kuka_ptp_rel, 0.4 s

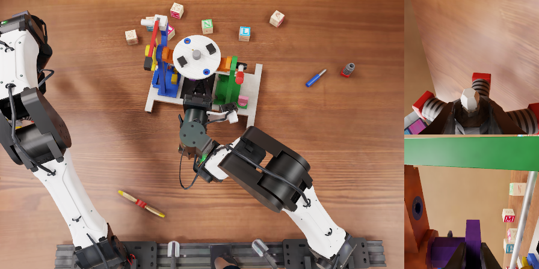R joints 51 135 60 78 61 87, 421 36 116, 98 -17 3, 3 0 -100, 12. L joints 19 141 123 -79 -46 6, 384 521 98, -31 65 -70, 5 -72 -69, 27. Camera 37 35 886, 30 0 -95, -1 -100 -1

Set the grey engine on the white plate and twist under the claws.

R: GRIP(0.0)
L: PTP_REL {A1 0.00, A2 0.06, A3 0.06, A4 -0.07, A5 0.07, A6 0.01}
L: GRIP(12.5)
